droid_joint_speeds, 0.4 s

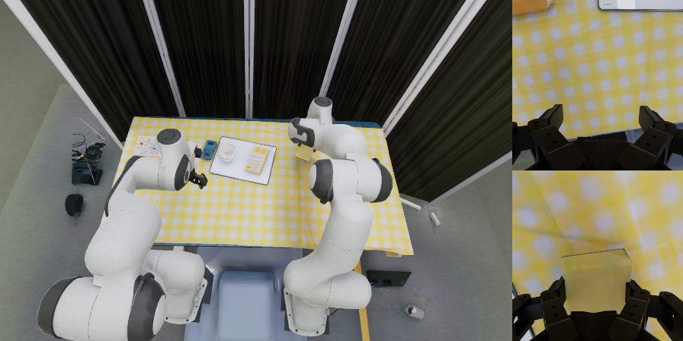R joints -7 33 8 -104 -6 136 -19, 650 -240 82, -1 1 -100, -36 -93 0, 60. L joints 2 -35 -3 -160 -2 125 -36, 334 247 238, 0 0 -100, -14 -99 0, 85. Camera -101 -32 1232, 46 2 -89, 8 -100 2

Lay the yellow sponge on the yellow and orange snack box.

[0.15, -0.04, 0.06, -0.08, -0.02, 0.05, 0.15, 0.76, 0.00, 0.00, 0.00, 0.00, 0.00, 0.00, 0.00, 0.00]
